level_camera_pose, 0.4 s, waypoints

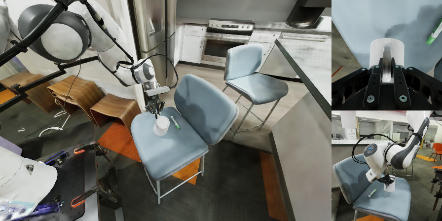R -58 580 519, 20 82 -53, 88 9 47, 16. Camera 726, -1 71 70, 100 1 0
R485645380520582447588509547016

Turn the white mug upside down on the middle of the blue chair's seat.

R490656382532567433588505547000
